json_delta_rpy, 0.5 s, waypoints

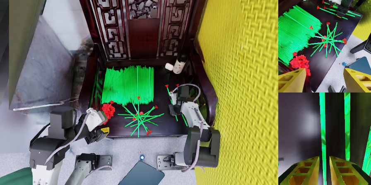R 294 -254 18, 10 3 -99, 21 -98 -1, 15. L 176 122 279, 38 -58 -73, -81 -58 4, 55. Camera 75 -45 906, 36 1 -93, -1 -100 -2

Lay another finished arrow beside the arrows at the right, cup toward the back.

{"right": {"position": {"x": -0.3, "y": -0.4, "z": -0.3}, "rotation": {"roll": 0.0, "pitch": 0.3, "yaw": 0.0}, "grip": 0.14}, "left": {"position": {"x": 0.3, "y": -0.1, "z": 0.0}, "rotation": {"roll": -0.1, "pitch": 0.0, "yaw": -0.2}, "grip": 0.19}}
